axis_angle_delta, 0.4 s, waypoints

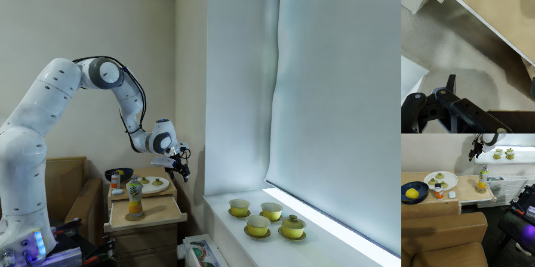R 672 -2 151, 32 1 -95, -6 100 -1, 85. Camera -204 -847 558, 77 62 -13, 62 -78 -1

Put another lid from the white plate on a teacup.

position: -0.9 18.6 -1.4; rotation: -0.03 0.17 0.98 14.8; gripper: 8.4
